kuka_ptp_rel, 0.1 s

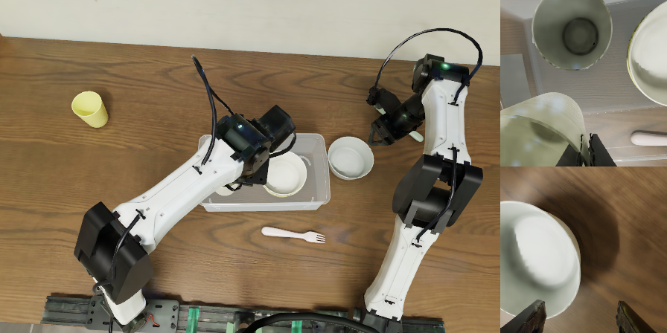R joints -12 138 131 -87 -13 -51, 451 -307 95, -4 24 -97, 61 -76 -22, 46. L joints -41 106 96 -73 -11 -36, 304 32 163, 21 8 -97, -5 -99 -9, 6. Camera 23 6 907, 37 1 -93, 6 -100 2

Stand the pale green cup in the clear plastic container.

R: PTP_REL {A1 -0.05, A2 -0.26, A3 -0.40, A4 0.29, A5 -0.04, A6 0.17}
R: GRIP(46.5)
L: PTP_REL {A1 -0.06, A2 -0.28, A3 -0.09, A4 -0.01, A5 -0.05, A6 -0.05}
L: GRIP(0.2)
